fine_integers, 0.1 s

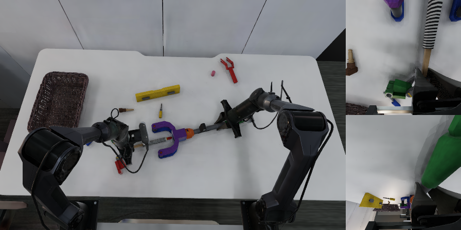R 338 -209 21, -12 51 -86, -97 -26 -2, 21. L 238 168 26, 2 -3 -100, -96 -26 -1, 20. Camera -9 15 903, 41 -3 -91, -1 -100 3
33779,-20944,2132,-21745,16558,5868,2060,23824,16751,2594,24882,-18998,432,2031

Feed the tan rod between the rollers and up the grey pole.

33802,-20949,2125,-21744,16560,5862,0,24306,15305,2679,24863,-18953,639,0
